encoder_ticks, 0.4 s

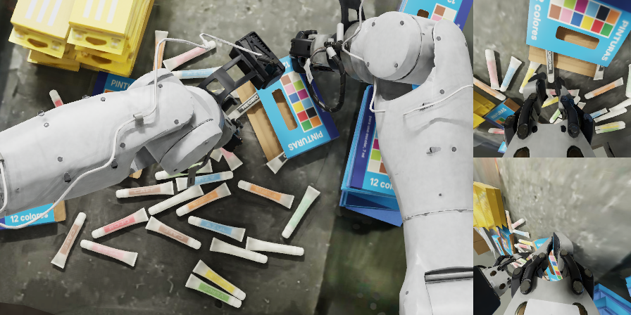R joints -37 -91 73 -41 -49 0 68, 563 -35 28, 20 54 -81, 15 -84 -52, 0. L joints 23 -66 -2 -80 21 16 -53, 452 47 20, 24 -22 -94, -67 -74 0, 15. Camera 234 4 1051, 16 2 -99, 13 -99 0
1631,1015,2882,1584,1490,2043,2823,0,2307,1294,2029,1134,2291,2226,1441,15

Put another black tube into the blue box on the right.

1631,1015,2882,1584,1490,2043,2823,0,2312,1317,2032,1103,2293,2235,1443,16
